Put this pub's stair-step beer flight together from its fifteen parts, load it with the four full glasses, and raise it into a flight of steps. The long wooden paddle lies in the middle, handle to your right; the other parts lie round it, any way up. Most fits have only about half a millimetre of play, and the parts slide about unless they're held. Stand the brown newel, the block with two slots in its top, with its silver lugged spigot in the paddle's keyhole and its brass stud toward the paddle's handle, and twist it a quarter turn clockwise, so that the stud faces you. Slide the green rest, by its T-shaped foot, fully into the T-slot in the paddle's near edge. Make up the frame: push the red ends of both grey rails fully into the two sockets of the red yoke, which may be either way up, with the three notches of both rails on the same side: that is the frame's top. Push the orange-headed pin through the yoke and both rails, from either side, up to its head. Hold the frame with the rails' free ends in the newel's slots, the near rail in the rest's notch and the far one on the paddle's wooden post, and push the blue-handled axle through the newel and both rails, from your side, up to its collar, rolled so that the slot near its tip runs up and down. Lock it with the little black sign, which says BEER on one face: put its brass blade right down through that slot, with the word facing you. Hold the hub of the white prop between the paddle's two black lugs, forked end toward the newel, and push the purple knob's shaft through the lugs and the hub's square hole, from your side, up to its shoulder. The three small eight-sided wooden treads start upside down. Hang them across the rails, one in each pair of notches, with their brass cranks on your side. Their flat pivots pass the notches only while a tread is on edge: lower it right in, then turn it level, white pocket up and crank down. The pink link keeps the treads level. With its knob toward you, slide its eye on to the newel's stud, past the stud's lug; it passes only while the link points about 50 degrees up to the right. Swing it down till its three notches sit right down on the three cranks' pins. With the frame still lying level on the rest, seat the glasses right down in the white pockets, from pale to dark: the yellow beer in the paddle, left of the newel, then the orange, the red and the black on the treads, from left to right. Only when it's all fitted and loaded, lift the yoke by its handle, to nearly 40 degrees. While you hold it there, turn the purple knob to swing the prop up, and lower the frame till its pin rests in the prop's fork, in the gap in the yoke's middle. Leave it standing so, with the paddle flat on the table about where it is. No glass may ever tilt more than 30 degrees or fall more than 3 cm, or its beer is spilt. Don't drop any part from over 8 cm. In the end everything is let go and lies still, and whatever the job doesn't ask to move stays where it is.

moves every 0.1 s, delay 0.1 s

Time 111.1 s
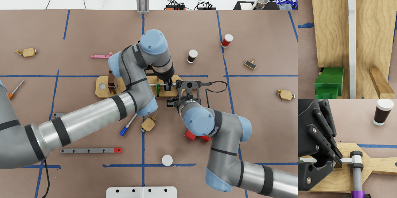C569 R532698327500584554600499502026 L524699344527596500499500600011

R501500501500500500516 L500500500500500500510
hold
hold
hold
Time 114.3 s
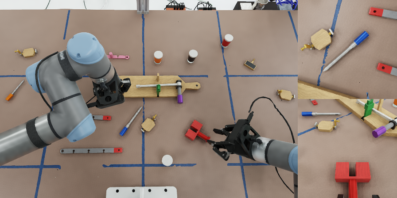C569 R559691285450580534557500582046 L466678321511599500406510467024

R501501498 L424501468495424507500
L432507471496426506500
L438513474497429506500
L450522479498439505500
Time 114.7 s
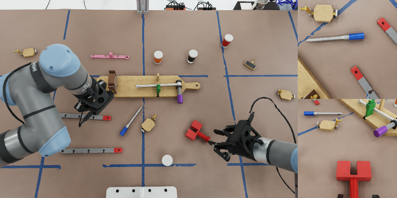C569 R559691284449580533556501583046 L446679312504600500450502413024

L460529484499448504500
L474530489500463503500
L484530493500476502500
L491523496500486501500
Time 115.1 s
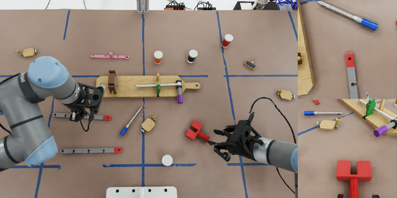C569 R560691284449580533556501583046 L438685308501600500485500401024

L495515498500493501500
L498509499500496500500
L499505500
L500503500
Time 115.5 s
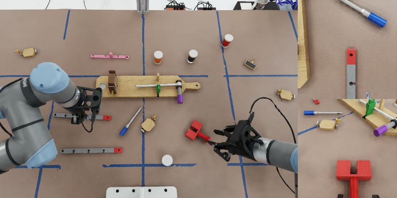C569 R560691284450580533556501583046 L436689307500600500494500400024

hold
hold
hold
hold
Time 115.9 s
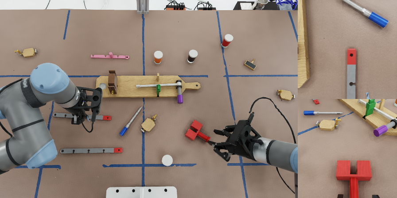C569 R560691284450580533556501583046 L436690307500600500495500400024

hold
hold
R496505502 L500507500500500500516
R492512504 L500514500500500500516
R485522507 L500526500500500500516
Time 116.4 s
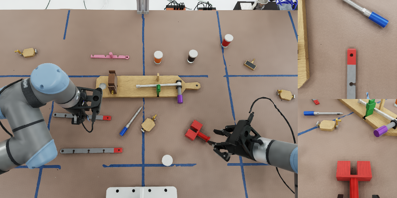C569 R559691284449580533556501583046 L436690307500600500495500400024

R481531510 L500536500500500500516
R480532512 L500539500500500500506
R481531512 L500538500
R485525510 L501530500
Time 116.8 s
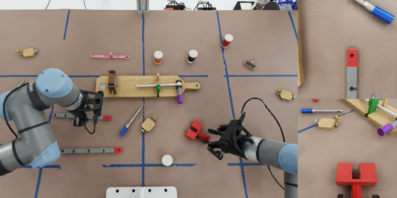C569 R555697286449580533556501583046 L436698307500600500495500400040

R489519508 L501523500
R493512506 L501514500
R497507504 L501508500
R499504502 L500504500
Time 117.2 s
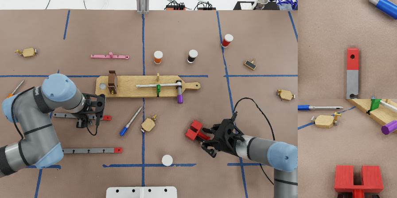C569 R552702288449580533556501583046 L436704307500600500495500400040

R500503501
R501502501
hold
hold
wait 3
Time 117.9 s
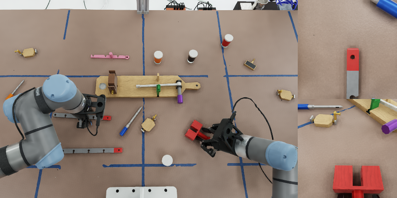C569 R551703288450580533556501583046 L436705307500600500495500400040

hold
R500500500501500499460 L500500500500500500460
R500500500501500499460 L500500500500500500460
R500500500501500499460 L500500500500500500460
hold
